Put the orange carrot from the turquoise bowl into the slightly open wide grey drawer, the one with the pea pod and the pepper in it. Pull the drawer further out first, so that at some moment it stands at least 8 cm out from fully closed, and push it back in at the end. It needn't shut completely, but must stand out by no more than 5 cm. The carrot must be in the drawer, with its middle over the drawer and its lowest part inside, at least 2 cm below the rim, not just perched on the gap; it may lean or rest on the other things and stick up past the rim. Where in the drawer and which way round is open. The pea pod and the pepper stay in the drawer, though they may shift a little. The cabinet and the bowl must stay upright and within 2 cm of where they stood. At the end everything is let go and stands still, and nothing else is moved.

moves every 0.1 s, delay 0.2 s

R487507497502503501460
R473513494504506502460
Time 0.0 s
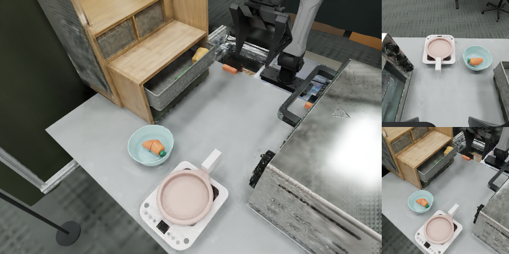C552 R528591368452565441423502564074

R471517494505506502460
R465525495508508501463
R461527496509509501485
R457529496510510502500
R455530496510510502500
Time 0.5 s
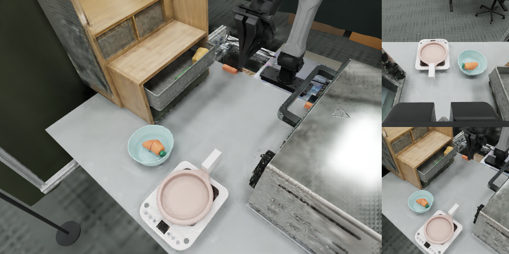C552 R519594365446564445428498569000

R455528496510510503500
R455525497510510504500
R455525497510510504500
R455526497510510503500
R454527497510510503500
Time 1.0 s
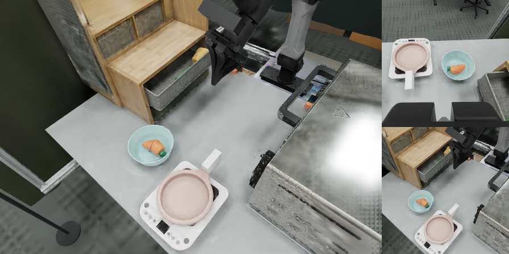C552 R504602361439566457435490576000

R454528498510510503500
R455529498510511503500
R455528498510511503500
R455528498510511503500
R456528499510510503500
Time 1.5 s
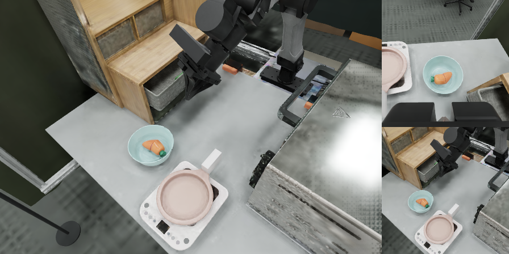C552 R487610358432567470445481581000

R460528501509510503500
R469524503508508501500
R474522503508507501500
R477520503507506501500
R480520504507505500500
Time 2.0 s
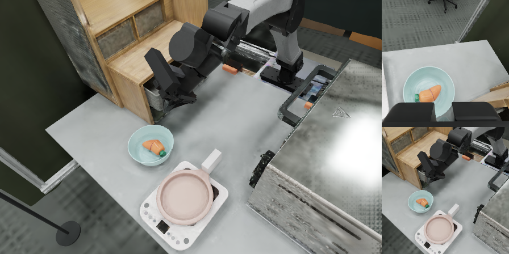C552 R473617355426565482455473585000

R483522505507505499500
R484522505507504498500
R486522505507504498500
R487521505506504498500
R488521505506503498500
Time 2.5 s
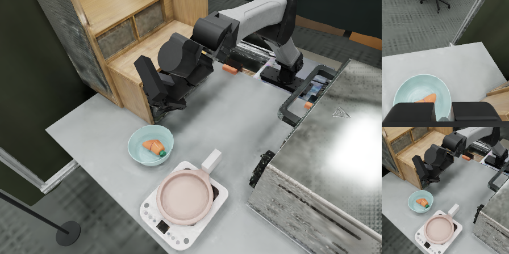C552 R467619354424563487460469586000

R488521505506503498500
R490520505506503498500
R492520506505503498500
R494519506505502498500
R495518506505502498500
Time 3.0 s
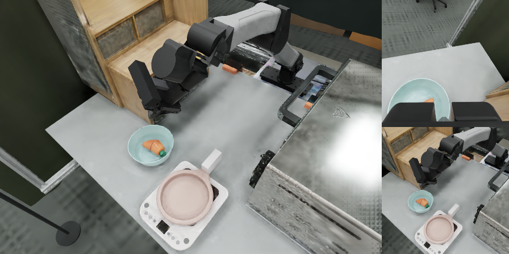C552 R464620353423563490462467587000

R495518506505501497500
R496518505505501497500
R496517504504501497500
R498511503503501498500
R499503501
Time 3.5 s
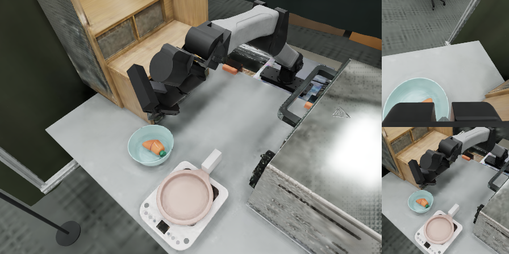C552 R463624354424564493463465586000

R500497500
R500496500
hold
hold
hold
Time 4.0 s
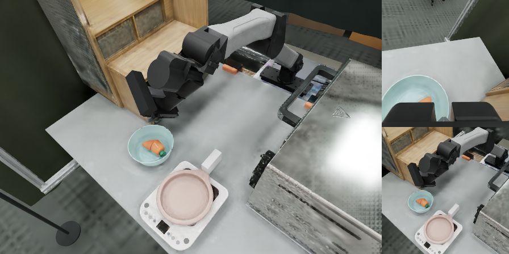C552 R462625355424565495463464586000

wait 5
R500513500502499498500
R499525499504499496500
R499531500505499495500
R499536499505500494500
R499541499506500493500
R499541499506500493500
R500534499505500494500
R500523500503500496500
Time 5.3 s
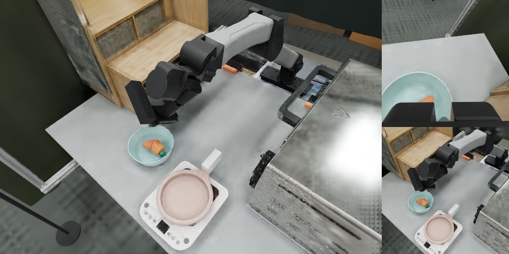C552 R462633354427568497461462584000

R499517499502500497500
R499516499
R499518499502500497500
R499520499502500497500
R499522499502500497500
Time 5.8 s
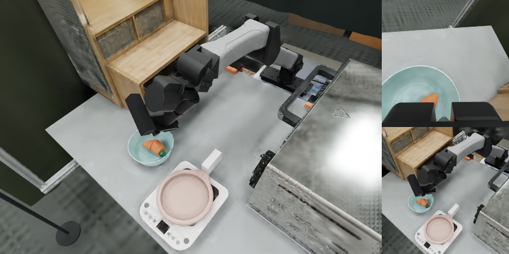C552 R462637354429570499460461583000

R500518500502500497500
R500516500
R500516500
R500516500
R500515500
R500514500
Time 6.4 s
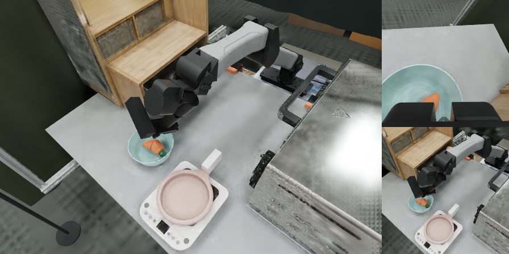C552 R462639354429571500460461583000

R500513500
R500509500
R500504500
hold
hold
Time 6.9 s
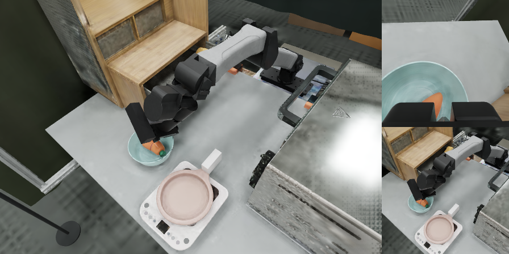C552 R462642354431572501459460582000

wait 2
R501501497502495499500
R501501495504489499500
R501501495505487498500
R503500495506487498500
R502495496505488499500
R501495497505488499500
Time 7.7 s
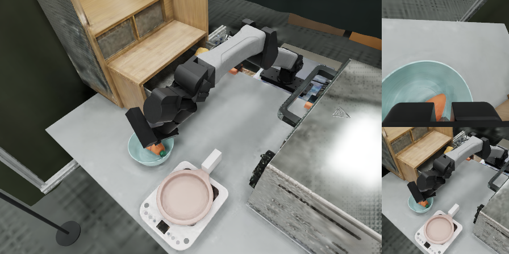C552 R461644353432573498453458578000

R500495497506486499500
R499495497506485499500
R498495496506483499500
R497495496506482499500
R497495497505482499500
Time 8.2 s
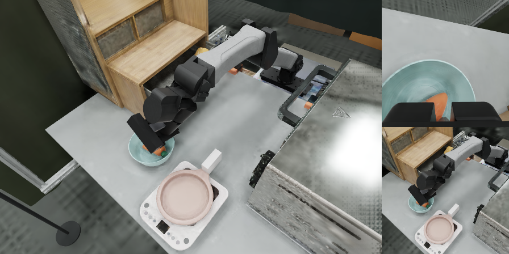C552 R461644353434575493441454566000

R497495497504483499500
R496496497503484499500
R496495497502484498500
R496495496499484498500
R495495494497484497500
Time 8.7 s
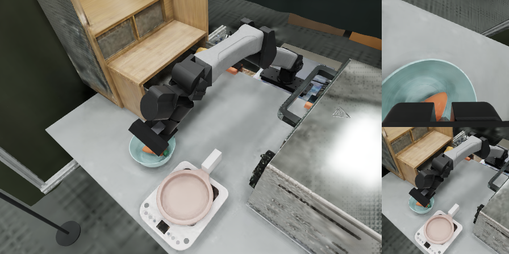C552 R460645352439578485428453551000

R494495491492485497500
R494493488488485496500
R494492486485488496500
R496491486483490495500
R499479487486493499500
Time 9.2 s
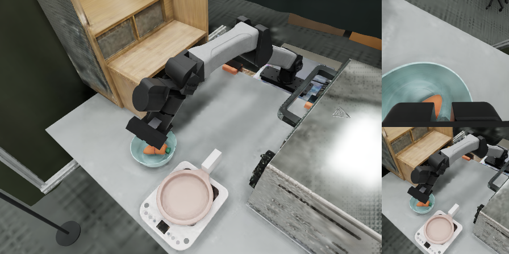C552 R457646351446579471419460542000

R503470490490495502500
R506455493492497505500
R506440495491498508500
R507423498490498511500
R507427498491499511500
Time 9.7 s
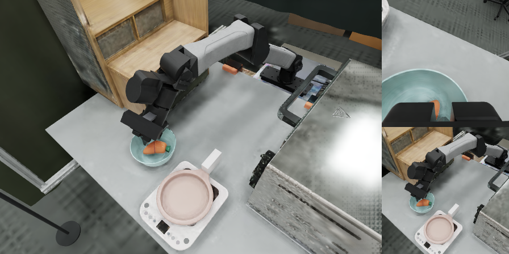C552 R456644349451577459415468542000

R508421500490499512500
R509425502491499512500
R511426503491499511500
R510440502493499509530
R508455501494499507530
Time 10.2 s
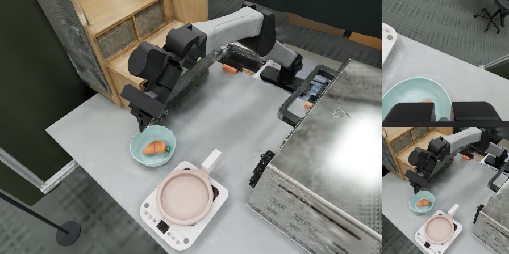C552 R457627349445569454418463544000

R507466500496499505522
R506469500496499505500
R506469500496499505500
R506469500496499505500
R506472500496499505500
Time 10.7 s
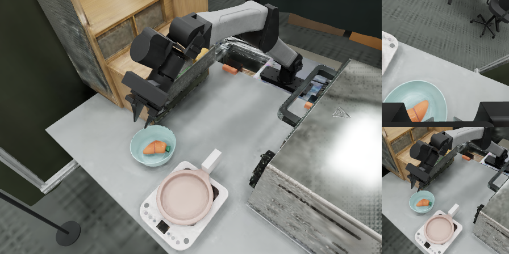C552 R457622350443566452419462544029

R504479499497500503500
R503492499
R500504499
R499507499
R499507498
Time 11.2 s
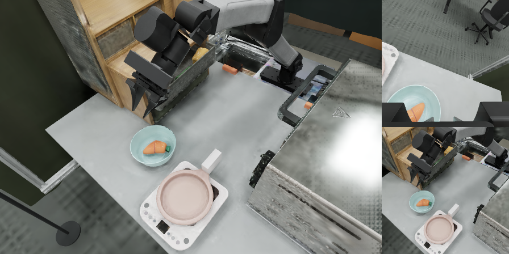C552 R458612350439561449421460546029

R499506498
R499506499
R498506499
R498506499
R498507499
R499507499
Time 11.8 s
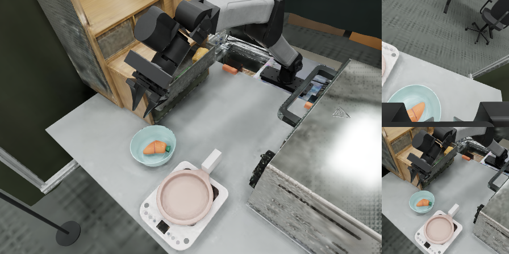C552 R459612351439561449421460546029

R499506499
R499503500
hold
hold
hold
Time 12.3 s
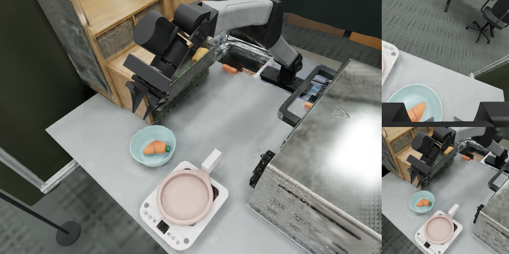C552 R458614350440562449420461546029

hold
R511489513499502499500
R521479525498504498500
R530471533497505498500
R530456536495506501500
R526452535494507502500
R526461537494507501500
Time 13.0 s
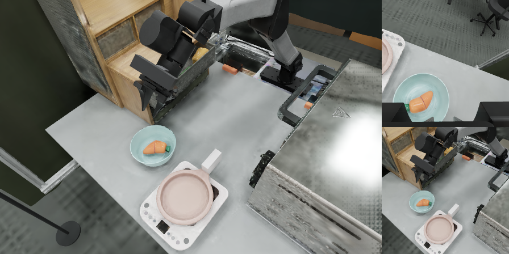C552 R465615355443567452419465547029

R529475539496507498500
R527485535497507497500
R526490533497506497500
R526494531497505497500
R524495529496505498500
